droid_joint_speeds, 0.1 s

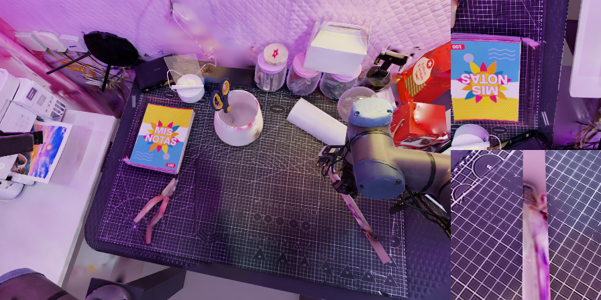R joints 89 -73 112 -109 -103 -31, 437 -281 56, -33 -22 -92, -55 84 0, 0. L joints 73 -127 113 -104 -81 -14, 371 420 426, 50 2 -87, -1 100 2, 88. Camera 262 -8 820, 31 13 -94, 17 -98 -8

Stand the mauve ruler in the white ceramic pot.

[-0.01, 0.04, 0.12, -0.24, 0.01, -0.01, 0.58, 0.00, 0.00, 0.00, 0.00, 0.00, 0.00, 0.00]
